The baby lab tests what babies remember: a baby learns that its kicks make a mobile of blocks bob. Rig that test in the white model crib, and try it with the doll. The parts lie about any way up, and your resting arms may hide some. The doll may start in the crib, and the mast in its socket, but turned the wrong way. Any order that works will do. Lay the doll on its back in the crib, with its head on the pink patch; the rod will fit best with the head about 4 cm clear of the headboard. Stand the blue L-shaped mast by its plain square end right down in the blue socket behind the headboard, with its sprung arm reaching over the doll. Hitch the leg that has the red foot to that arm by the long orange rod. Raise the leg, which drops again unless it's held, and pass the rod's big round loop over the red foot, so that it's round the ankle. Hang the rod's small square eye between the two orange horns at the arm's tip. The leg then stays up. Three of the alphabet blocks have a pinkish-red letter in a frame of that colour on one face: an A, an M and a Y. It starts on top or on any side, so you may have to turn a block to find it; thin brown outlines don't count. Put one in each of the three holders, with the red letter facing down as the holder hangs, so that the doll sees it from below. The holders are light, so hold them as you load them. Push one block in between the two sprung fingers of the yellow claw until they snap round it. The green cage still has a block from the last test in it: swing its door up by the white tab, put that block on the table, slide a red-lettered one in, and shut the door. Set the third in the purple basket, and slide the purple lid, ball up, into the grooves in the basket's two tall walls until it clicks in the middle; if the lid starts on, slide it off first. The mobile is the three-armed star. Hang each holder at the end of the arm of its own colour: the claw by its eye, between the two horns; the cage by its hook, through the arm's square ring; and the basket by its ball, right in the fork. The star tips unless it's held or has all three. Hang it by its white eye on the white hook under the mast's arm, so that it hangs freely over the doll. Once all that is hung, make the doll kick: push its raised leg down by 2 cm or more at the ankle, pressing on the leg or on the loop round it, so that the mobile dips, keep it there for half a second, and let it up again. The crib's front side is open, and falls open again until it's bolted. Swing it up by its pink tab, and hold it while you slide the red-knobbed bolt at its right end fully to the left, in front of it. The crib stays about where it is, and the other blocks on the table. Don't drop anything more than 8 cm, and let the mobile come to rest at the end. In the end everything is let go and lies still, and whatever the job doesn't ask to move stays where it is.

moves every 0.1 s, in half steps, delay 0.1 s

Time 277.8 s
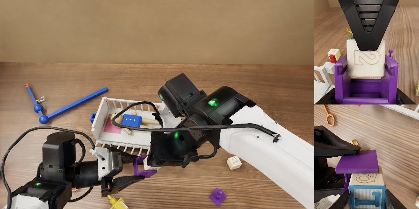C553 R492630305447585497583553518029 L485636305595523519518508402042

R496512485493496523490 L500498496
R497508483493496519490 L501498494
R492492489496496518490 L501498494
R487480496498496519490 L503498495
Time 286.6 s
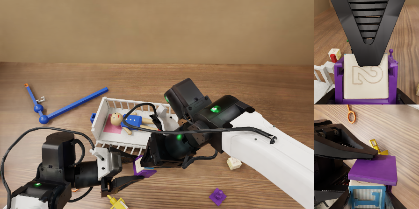C553 R487630304434574492572567520029 L485636304596522519518509402042

R509492500
R507496499 L500506500
R507498499 L498508499
R506498501 L497508501
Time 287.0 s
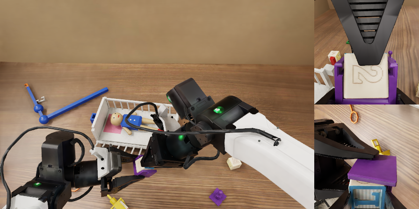C553 R488629303433573491571568520029 L485635304596521518516509402042

R505498503 L496508503
R504498502 L496508503
R504498502 L499508502
R504498502 L499508502
R503498504 L499508502
R503498504 L496508503
R503498504 L496508503
R503498504 L499508502
R503498504 L499508502
R503498504 L499508502
R503498504 L499508502
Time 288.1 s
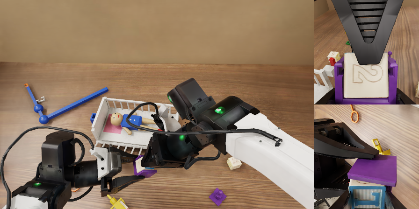C553 R488629303432573491571568520029 L485635304596521518516509402042

L499508502
R497504501 L497508501
R494506499 L498506499
R494506499 L499506497
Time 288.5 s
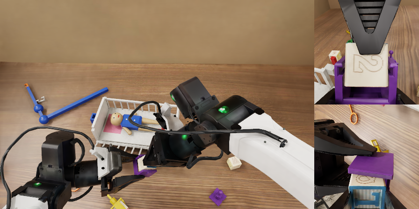C553 R489629304432573493571567521029 L485635305596522519517509402042

R496506500 L499504497
R496510498 L499504497
R497516496497502496490 L502504496
R496516498
R496516500500504496490
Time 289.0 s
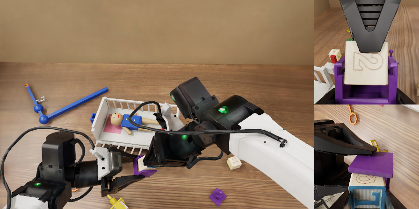C553 R489629304433574493572567520029 L485636304595523519518508402042

R495512502
R496512500
R496510498
R496510498
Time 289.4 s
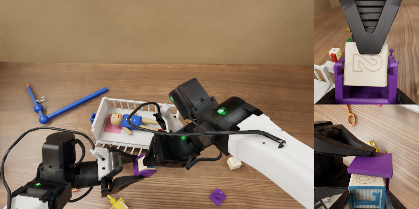C553 R489629304433574494572566520029 L485636305595523520518508402042

R496508498
R498506499
R498504499
R498504499
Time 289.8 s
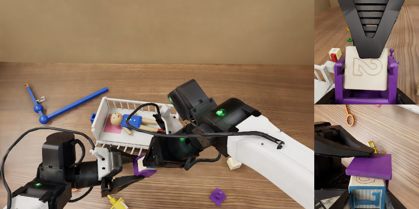C553 R489630304434575495573566520029 L485636305595523520518508402042

hold
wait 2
R498506499
R496510500
R496508500
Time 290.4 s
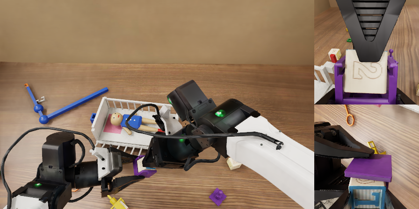C553 R488631304434575495573566520029 L485636304596522519518508402042

R497506501
R499504502
R499504502
R499504502
R499504502
R499504502
R499504502
R499504502
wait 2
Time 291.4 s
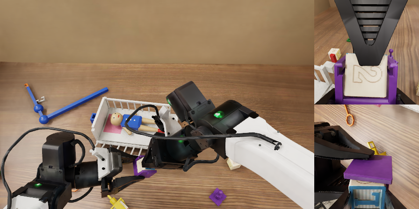C553 R488631304434575494573566519029 L485637304595523519518508402042

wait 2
R505504503
R509506504 L500496500
R513508506497500501490
R515510505
R518512504
R522514506498498499490 L500496500
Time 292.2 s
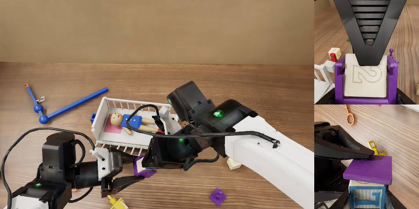C553 R488632304433574493572567519029 L485637304595523519518508402042

R520510505 L500496500
R520504505
R513500506503500495490
R505496507505500489490
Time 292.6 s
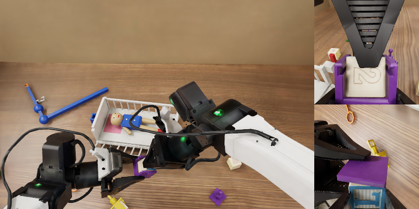C553 R489633304432573491571568520029 L485637304596523519518508402042

R503494508508502484490
R503494512510504478490 L499496502
R504496511510506474490
R502496510510506474490
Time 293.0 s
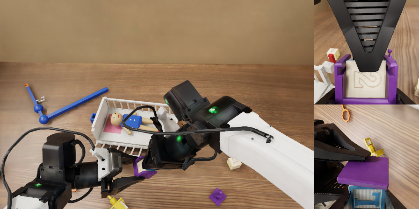C553 R488633303439579491576562520029 L485637304596522518517507402042

R503498508510506478490 L501496503
R502500505509506482490 L501496503
R500500504506504487490 L501496503
R500496504504504491490 L500496504
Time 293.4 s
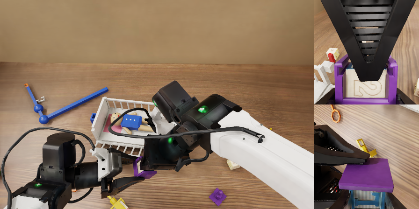C553 R487634303446584494581554521029 L485637304596523518517507402042

R500494504503504495490 L500496504
R500494504503504495490 L500496504
R501494503 L501496503
R501494503 L499496502
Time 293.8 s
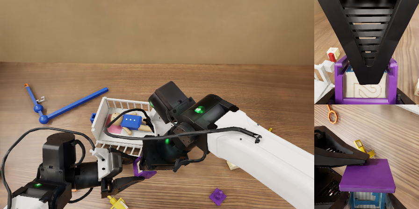C553 R487634303447585495583552521029 L485637304596523519518507402042

R501494503 L499496502
R501494503 L501496503
R501494503 L502496501
R502496501
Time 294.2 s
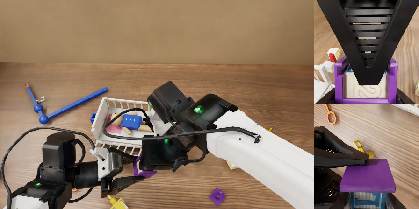C553 R487634304448585496583552521029 L485636304596523519518508402042

hold
hold
hold
R502498501500500500519
R500498500500500500519
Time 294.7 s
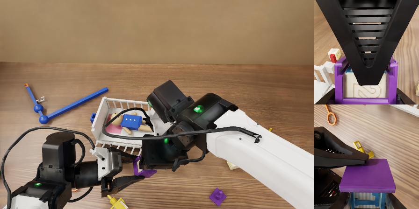C553 R487634304449586496584551520034 L485636304596522519517508402042

R500498500499500502513
R498494499 L498508499
R498494499 L497508501
R498494499 L497508501
R496494498 L498508499
R498496499 L498508499
R501486503500500504500 L498508499
R505476507502500505500 L498508499
R512470503 L498508499
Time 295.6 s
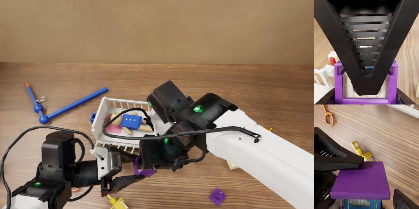C553 R488633304449586495584551520047 L485635304596521518517509402042

R519466502501500503500 L498508499
R516472503 L498506499
R506476505507498503500 L501506498
R504482506507498503500 L501504498
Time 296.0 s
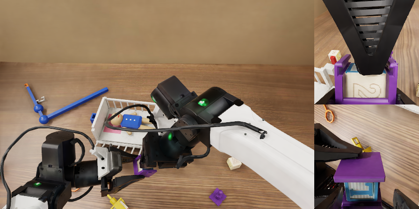C553 R489631304450586494584551518047 L485636304596522519517509402042

R503482504507498503500 L499504497
R503482504507498503500 L498504499
R503484504507500503500 L499504497
R503484504505500503500 L502504496
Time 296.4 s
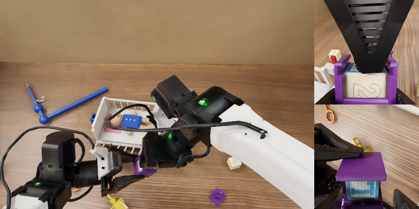C553 R489631304449586494584551519047 L485636305596522519517509402042

R503486504 L501504498
R503492504
hold
hold
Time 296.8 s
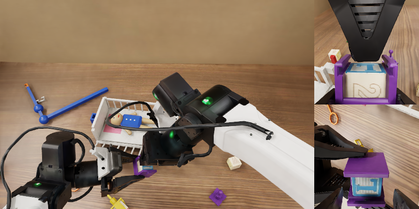C553 R489629304448585496583552520047 L485636304596522519517508402042

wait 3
R512498503500502496495
R523494507499504493495
R547502507494506484500
R568512506492508476500
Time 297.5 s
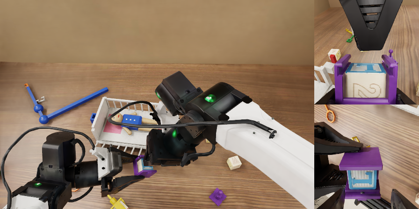C553 R493628304451587494585549517043 L485636304596522519517508402042

R552516507496506480500
R553526506495504478500
R563536499490504475500
R572544497487506472500
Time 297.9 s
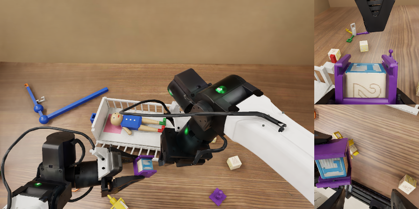C553 R503630303461591490591540511043 L485636304596522519517508402042

R575554496486504469500
R579566489483504465500
R578572487481504466500
R579576487479504465500
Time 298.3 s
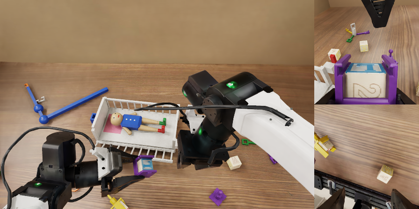C553 R514634303472595487595529505043 L485636304596522519517508402042

R579580487479502465500
R560568487483500472500
R555564487483500472500
R555562487484500474500
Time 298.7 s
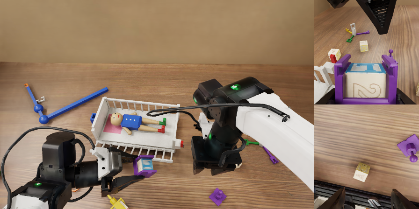C553 R524641302483597481598518502043 L485636304596522519517508402042

R558568486482502473500
R555566487484502474500
R538552490487500480500
R533548492488500483500
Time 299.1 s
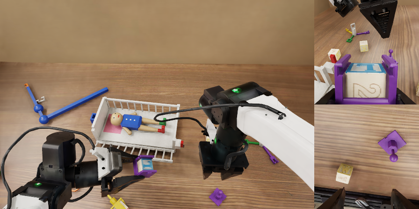C553 R530647301490597477600510499043 L485636304596522519517508402042

R530548492490500484500
R529546492489500486500
R527544491489500486500
R524542492489500486500
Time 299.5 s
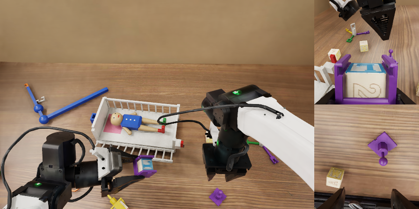C553 R533649301493597476600507498043 L485636304596522519517508402042

R523544489489500486500
R525544490489500486500
R524542492491500487500
R524540492490500488500
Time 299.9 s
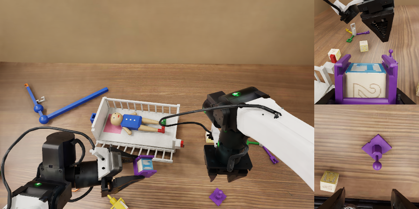C553 R534651302495597476600504498043 L485636304596522519517508402042

R520534490490500488500
R516532490489500490500
R512530488491498491500
R512528490491498491500
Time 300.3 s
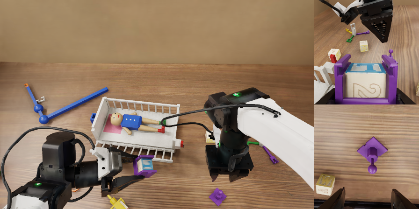C553 R535652302496597475600503498043 L485636304596522519517508402042

R512528488491498491500
R512528488491500491500
R510522489492500494500
R505512494
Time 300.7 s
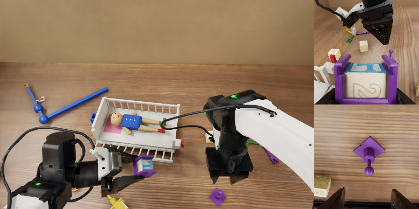C553 R537655300499596472600500498043 L485636304596522519517508402042

R503506499
hold
hold
hold
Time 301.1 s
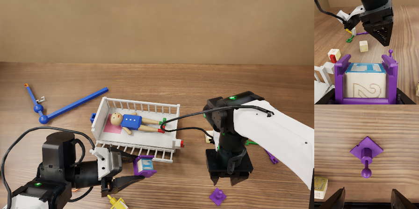C553 R537656300500596472600500498043 L485636304596522519517508402042

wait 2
R502516487498500499500
R504532478496500500500
R502540477
R498540486501498503500
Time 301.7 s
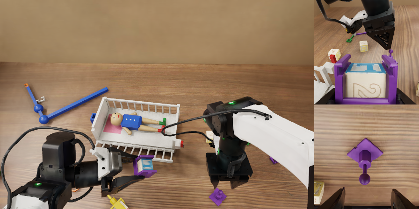C553 R538661298500595470600499498043 L485636304596522519517508402042

R495538493
R494536490
R493520492
R495518493
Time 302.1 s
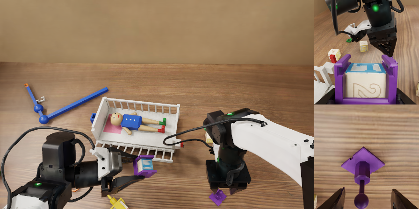C553 R538667297500596471600499498043 L485636304596522519517508402042

R493518497501500503500
R492516494
R493514492
R492512494
